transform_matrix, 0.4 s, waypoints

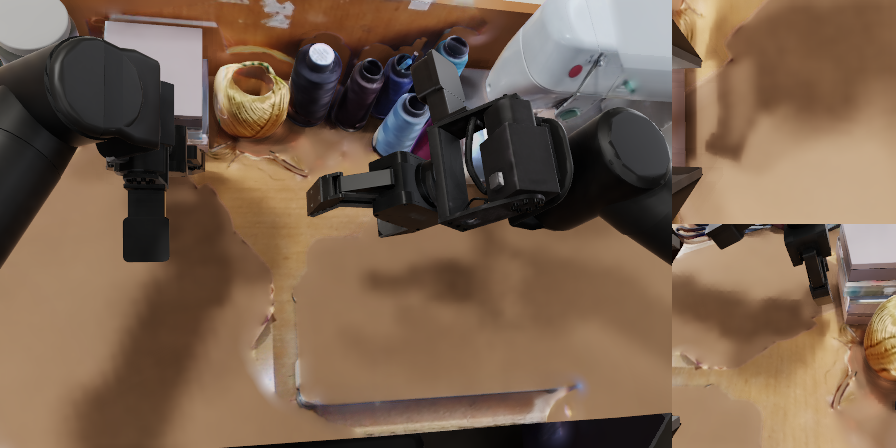R 353 45 171, 1 57 -82, -1 -82 -57, 106. L 482 246 33, 29 0 -96, 0 100 0, 74. Camera 147 187 735, 33 -23 -92, -8 -97 21
right matrix: 1.000 -0.013 0.009 0.353 -0.016 -0.822 0.570 0.045 -0.001 -0.570 -0.822 0.171; gripper: 0.106
left matrix: -0.958 0.003 0.288 0.482 0.004 1.000 0.003 0.246 -0.288 0.004 -0.958 0.033; gripper: 0.074

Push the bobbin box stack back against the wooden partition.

right gripper: 0.107
left matrix: -0.902 0.007 0.433 0.401 0.008 1.000 0.001 0.247 -0.433 0.004 -0.902 0.111; gripper: 0.101
